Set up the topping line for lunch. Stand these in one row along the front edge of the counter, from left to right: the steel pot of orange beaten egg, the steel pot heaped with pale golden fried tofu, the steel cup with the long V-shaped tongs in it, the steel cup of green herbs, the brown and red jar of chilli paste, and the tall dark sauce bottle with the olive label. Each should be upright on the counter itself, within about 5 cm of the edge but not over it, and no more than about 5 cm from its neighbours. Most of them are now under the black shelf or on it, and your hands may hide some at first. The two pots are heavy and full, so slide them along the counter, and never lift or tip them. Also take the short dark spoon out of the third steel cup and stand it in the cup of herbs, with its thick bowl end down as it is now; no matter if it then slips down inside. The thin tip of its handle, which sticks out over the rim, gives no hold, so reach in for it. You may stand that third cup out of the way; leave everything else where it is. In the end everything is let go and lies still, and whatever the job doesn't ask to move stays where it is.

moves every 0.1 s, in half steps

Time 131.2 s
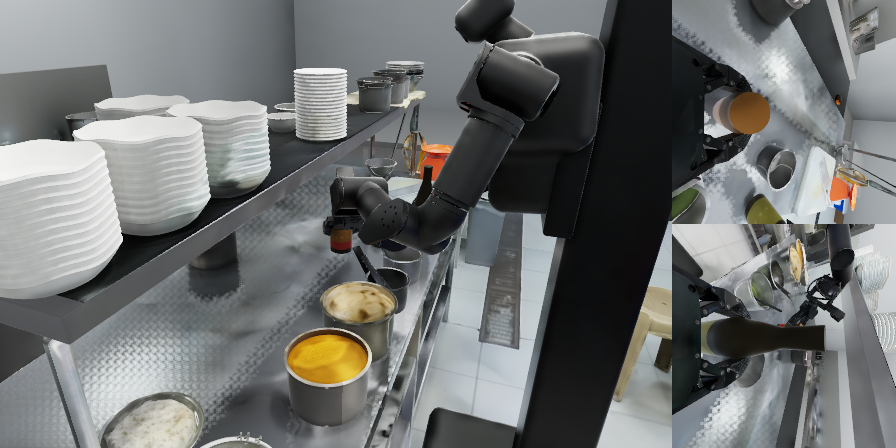C524 R563643595412537470467498595069e637548627 L501649572487566574599500517067e538591447

R508544480 L554480534500510500490
R507536485 L560476532500510500490
R507530485 L555478529500510500490
R507514483497498499526 L557478529502510499490
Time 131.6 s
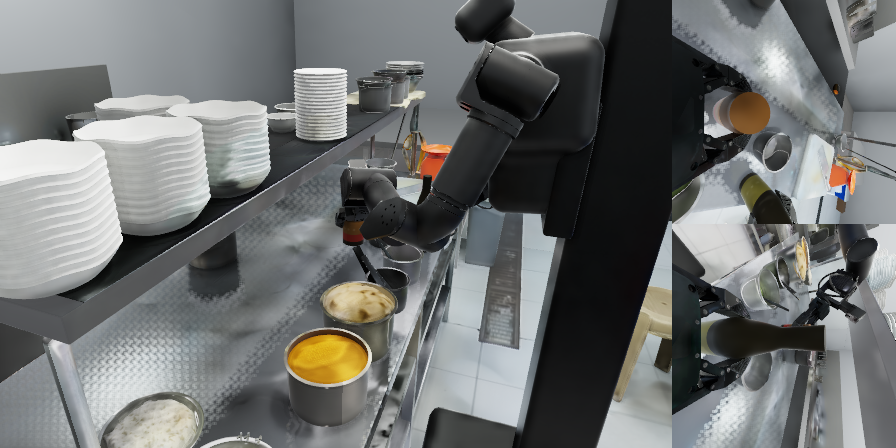C524 R563650594412537470468498595069e636555625 L511645578492566575599501511067e539591450

R507504483496498499526e511504494 L563476529500510500490
R505500485496498499523e511502496 L558480526500508500490
R514512486498498494511 L562478525502510499490
R514512486 L567478521502510499490
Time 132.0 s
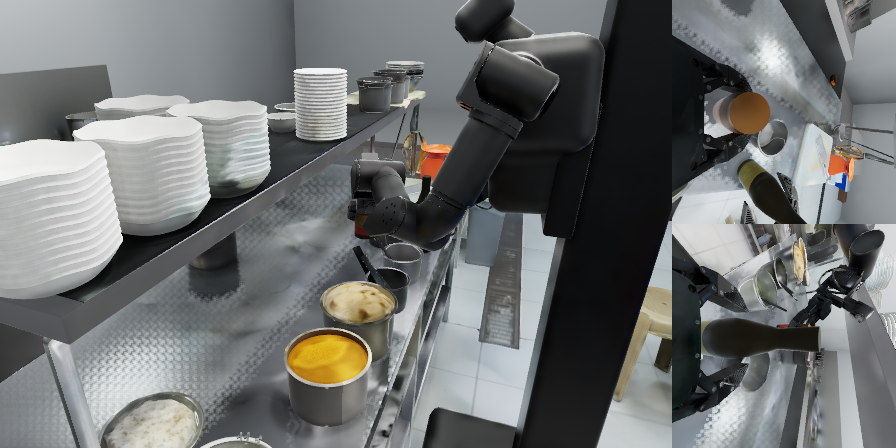C524 R562649594412536470467499594093e637555624 L521641582496566575600501505067e540592453

R512510487 L560482519499510498490
R529494498 L565484517499510498490
R547482507 L572486513500512500490
R542484511 L563486511502510499490
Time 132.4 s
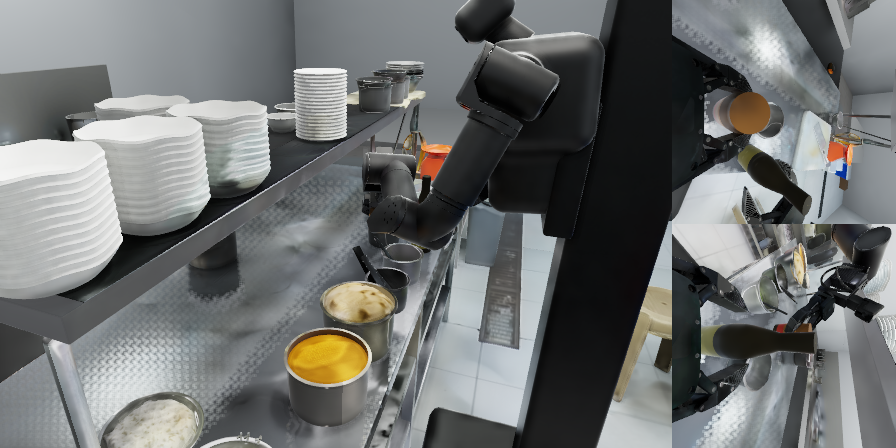C524 R568647594412537469467500594093e638552625 L533638585501566575600501498067e541593455

R544480516 L558494503501508497490
R554472526 L560498496500508500490
R560472532501502497500 L568500495500510500490
R553476541 L567502491499510498490
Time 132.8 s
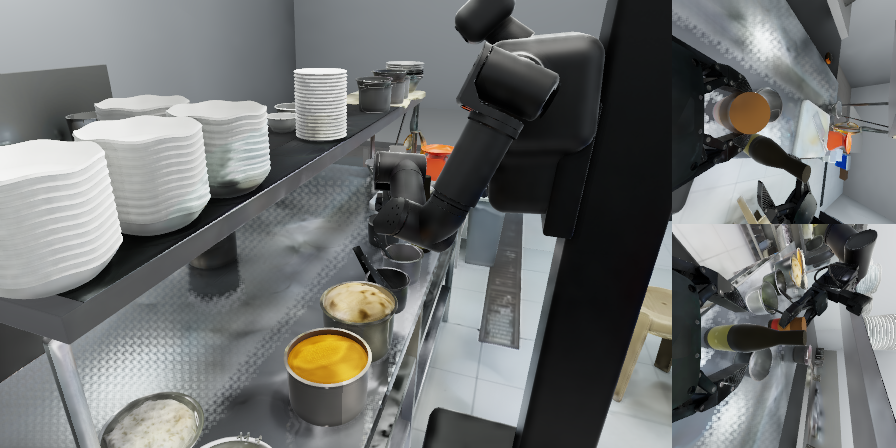C524 R576640600412536470467500595093e641548626 L544637584505565576600501492067e543594454

R544476552501504496500 L563504486499508498490
R539480556502504495500 L562504484500508500490
R535480556502502495500 L565512486498508501490e507502489
R532480561501504496500 L567516485497510499490e507502489
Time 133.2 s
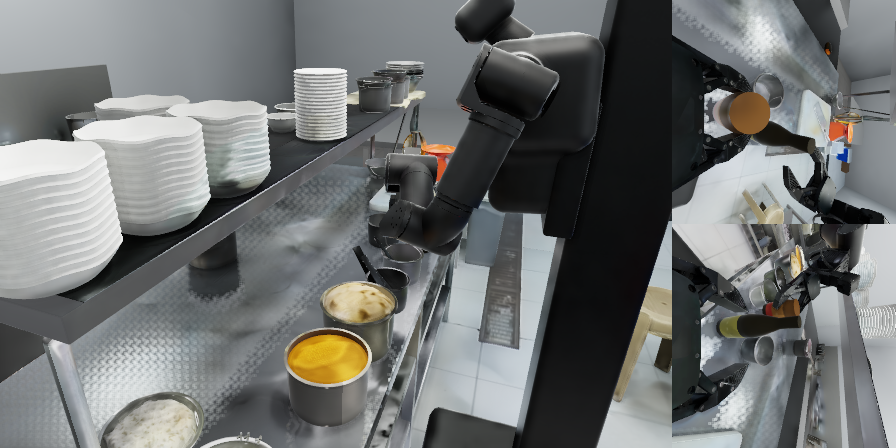C524 R582635612411538473471500596093e642543626 L555639582509566575599501487067e545595452

R530480561501504496500 L565516486499510498490
R527486548 L547538490502506499490
R522486543503502497500 L537564491
R520488538 L528576488497504499490
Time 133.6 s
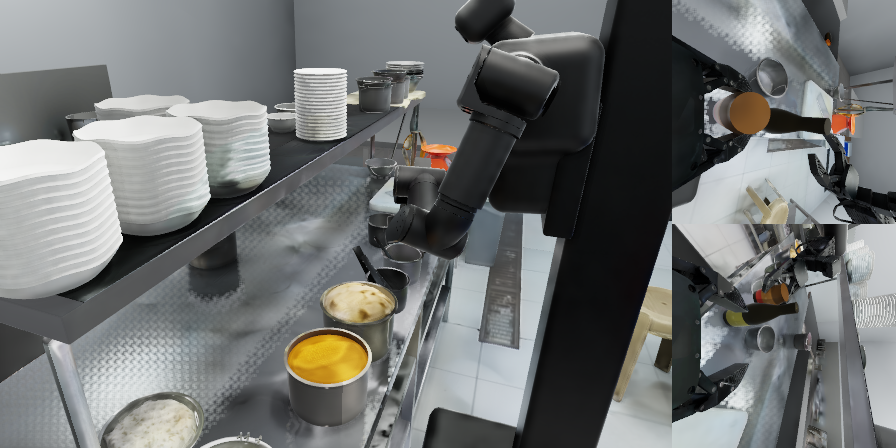C524 R586631622411539475473500596093e643541627 L562647581512565575599501484067e547595450

R514494521 L520574491
R510502503 L511574496
R506504498 L509564495
R506504498 L514552497
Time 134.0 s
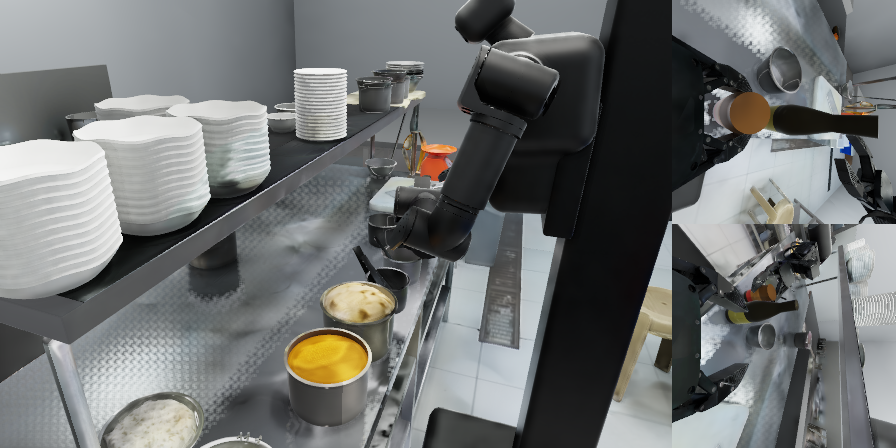C524 R587631624411539476473499596093e643540627 L562660580512565575598501483067e549596450

R503504497 L513542502
R503504497 L513528500497500499520
L512512498497500499520
L511498502499500498518
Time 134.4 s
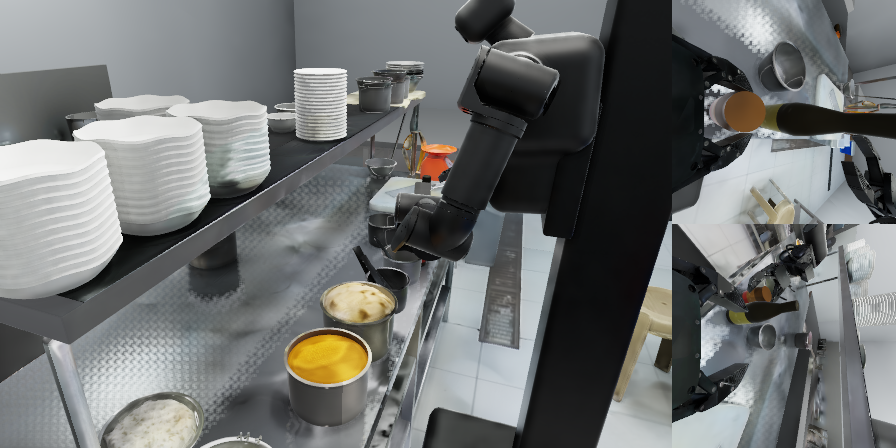C524 R588631624412540475473499596093e643540627 L563663580512565575598501483081e550596451

L507506495499500498509
L507508495
L508510493
L506508494
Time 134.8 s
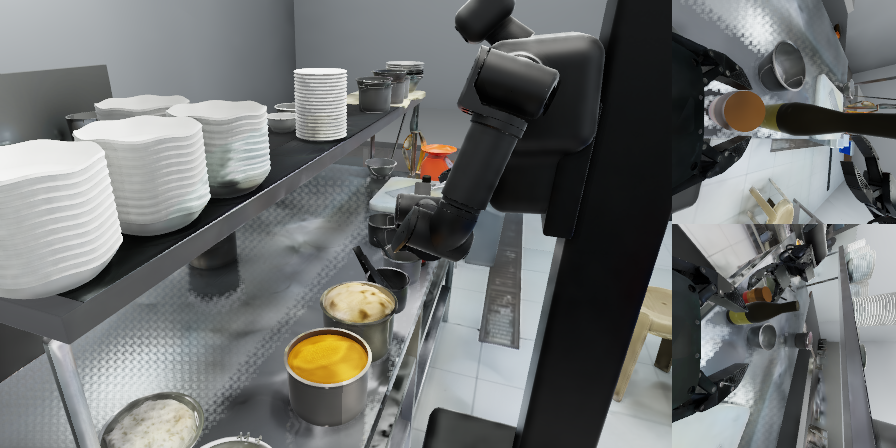C524 R588631624412540475473500596093e643540627 L563663580513565575599501483086e550596451

L505504496
L501474491
L499446485
L492426484
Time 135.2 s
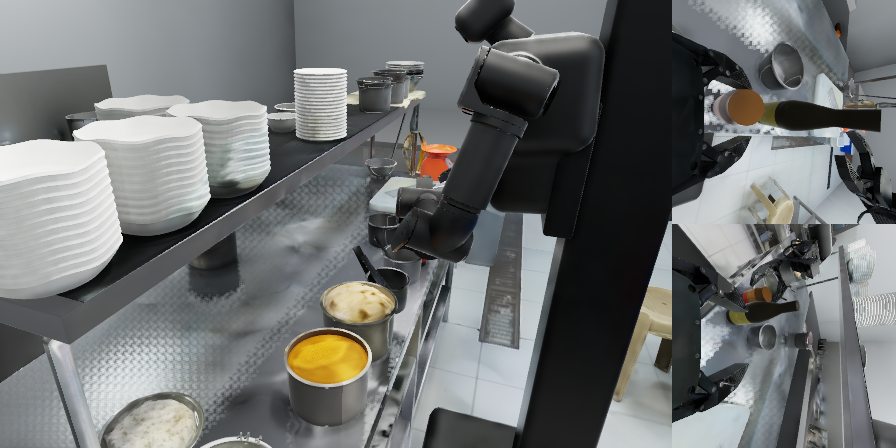C524 R588631624412540475473500596093e643540627 L564657578514566574598499482086e549596448

L488424483
L487424481
L490446489
L483454481
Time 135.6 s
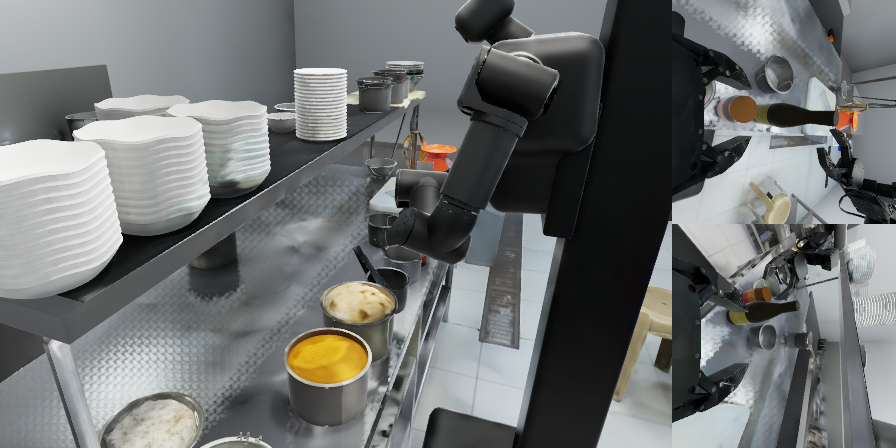C524 R588631624412540475473500596093e643540627 L563645574514565574598500482086e547595444

L477450464501496502500
L470440458503494501500e501492455
L484464474
L482474468502496499500
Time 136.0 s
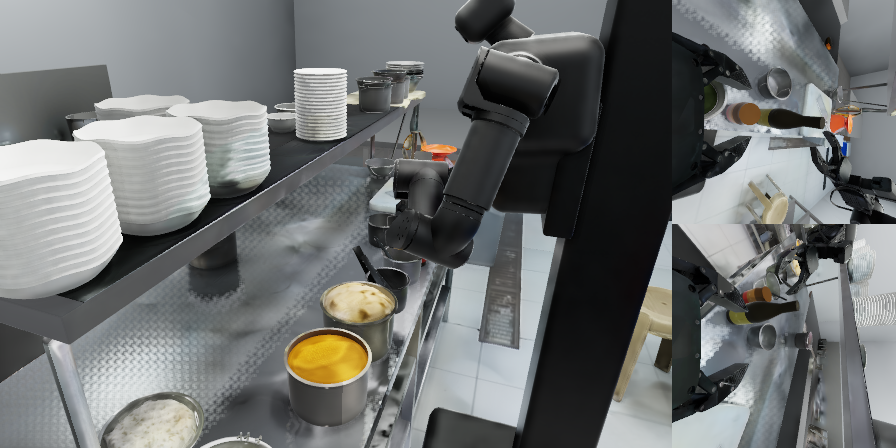C524 R588631624412540475473500596093e643540627 L559637567512565575599500485086e546593437

L475468454503494501500
L467462444503494501500
L469464441502494499500
L467462442502492499500
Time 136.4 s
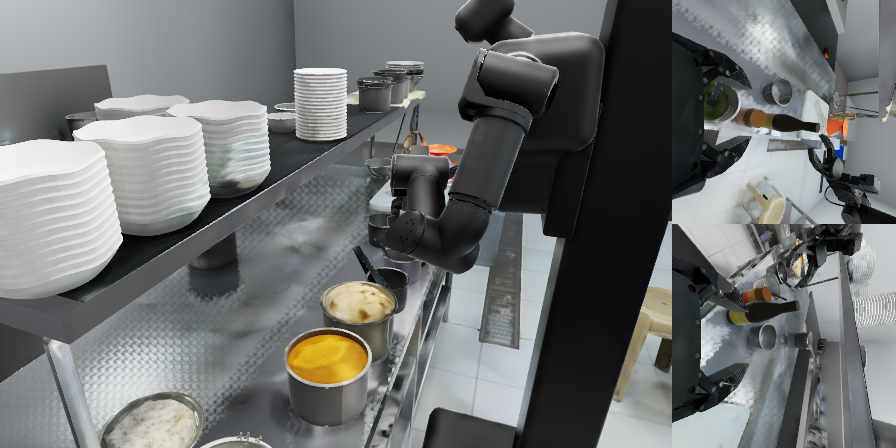C524 R588631624412540475473500596093e643540627 L554629557509563577599500489086e546590426

Re508494497 L467464444503492501500
Re508494497 L467464444503494501500
L471468447502494499500
L474472456
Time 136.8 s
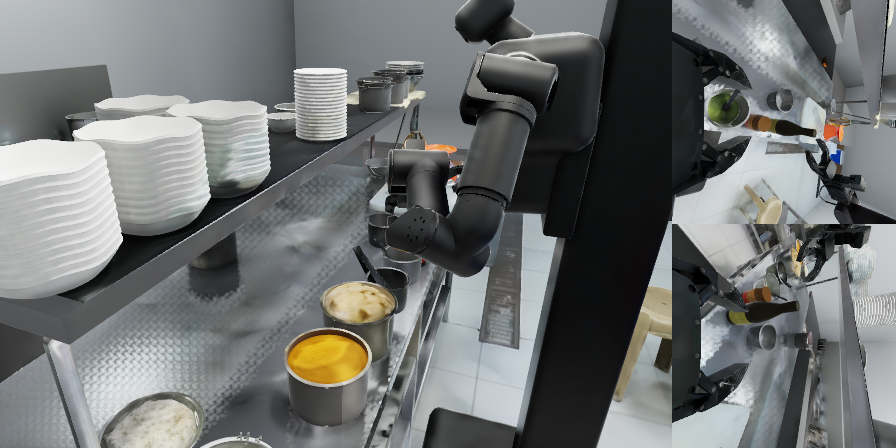C524 R588631623412540475473500596093e644540626 L548622546506562578600500493086e547585415

L479476465501496502500
L487484481e510490480
L490488484e510492481
L492488484502498499500
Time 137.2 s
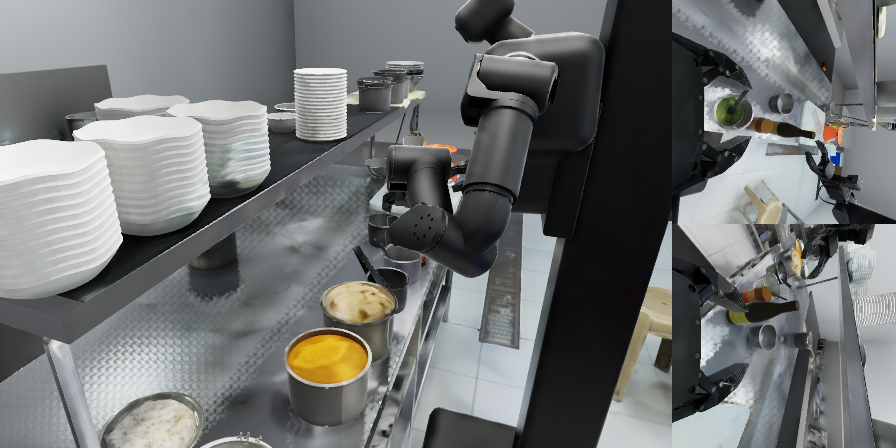C524 R588631624412540475473500596093e644540626 L546619542504562578600501494086e548582411

L490488482
L493490486
L493490487
L492490490502498499500
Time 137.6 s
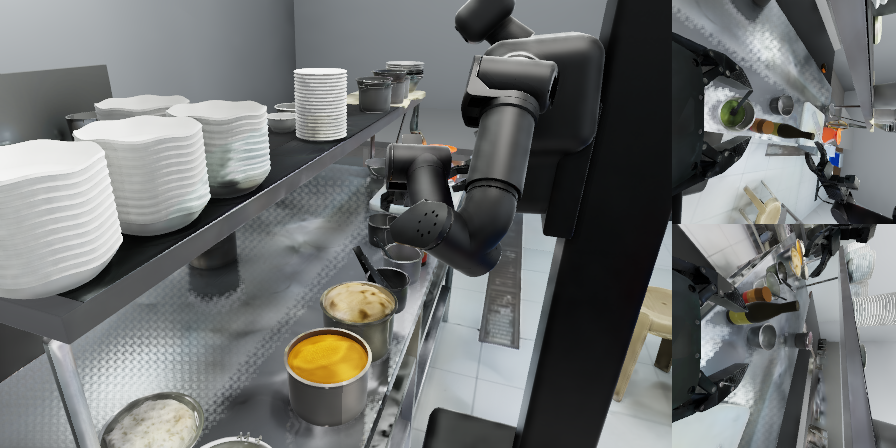C524 R588631624412540475473500596093e644540626 L544617539504562579600500495086e548579407

L492490490
L494492489
L495494493
hold
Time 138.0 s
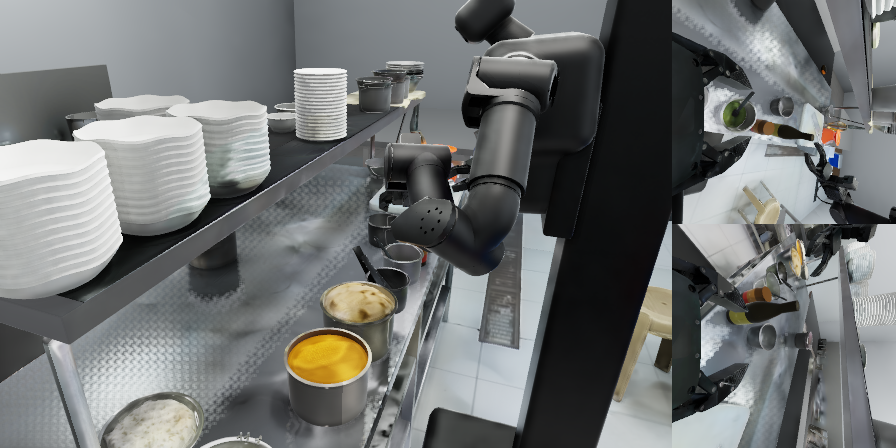C524 R588631624412540475473500596093e644540626 L543617537503562579600500496086e548578405

hold
L501496502
L501496502
hold
hold
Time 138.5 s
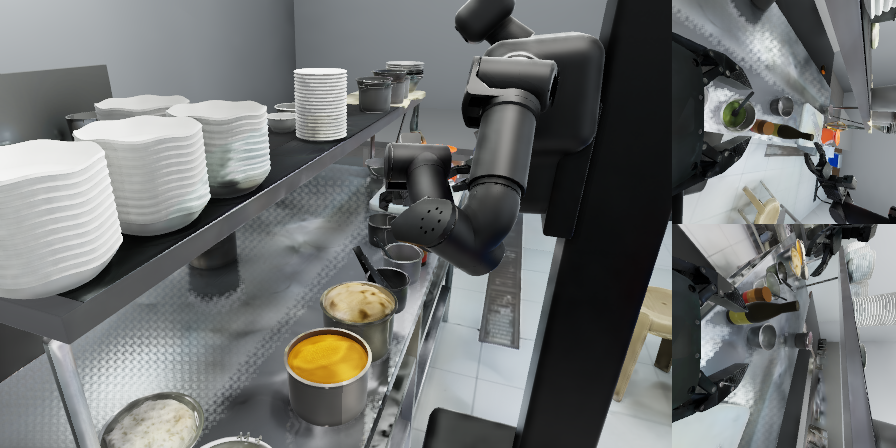C524 R588631624412540475473500596093e644540626 L543616537503561579600500496086e548578405

hold
hold
hold
hold
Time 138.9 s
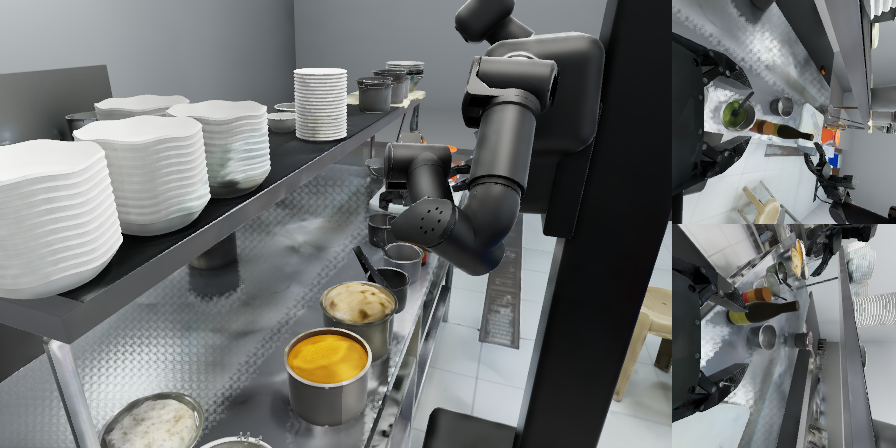C524 R588631624412540475473500596093e644540626 L543616537503561579600500496086e548578405

hold
hold
hold
hold
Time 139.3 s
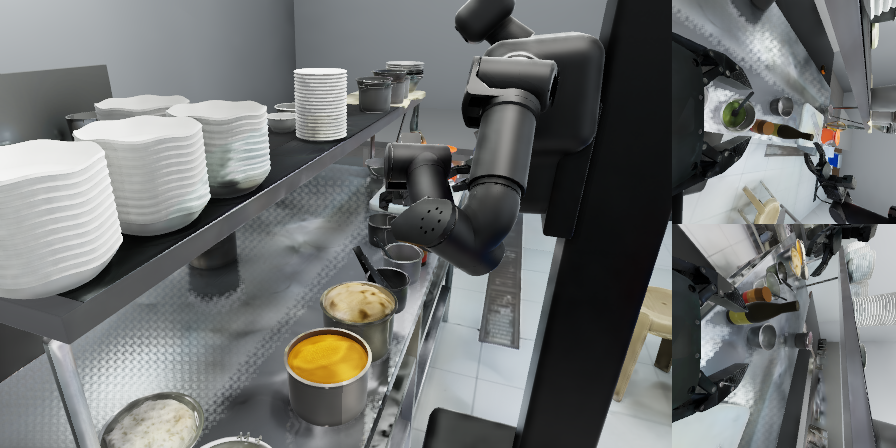C524 R588631624412540475473500596093e644540626 L543616537503561579600500496086e548578405

hold
hold
hold
hold
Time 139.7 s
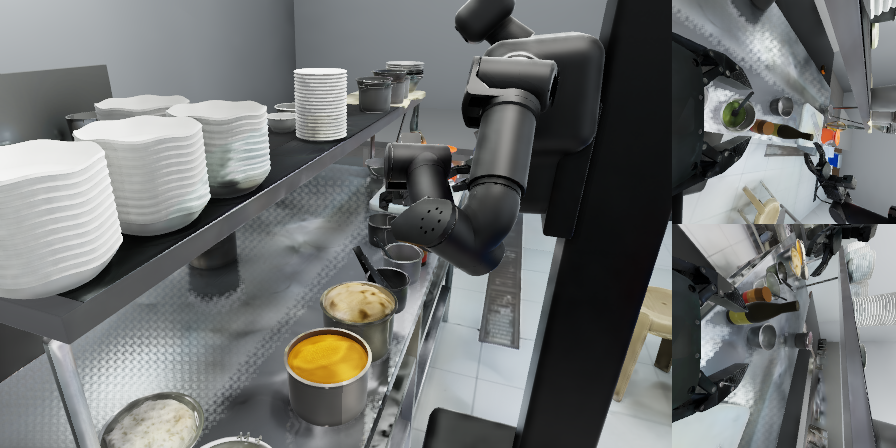C524 R588631624412540475473500596093e644540626 L543616537503561579600500496086e548578405

done
